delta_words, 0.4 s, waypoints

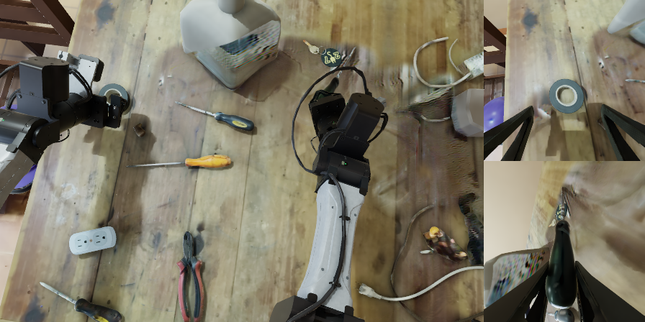R 204 659 279, 0 60 80, 37 74 -56, 35. L -286 673 284, 14 81 57, 97 0 -23, 97. Camera 744, 4 98 21, 100 -4 0

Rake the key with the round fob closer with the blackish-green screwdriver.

R left 20 up 63 away 8 tipaway 5 cw 5 tipleft 21 close 35 L right 0 tipaway 0 open 1
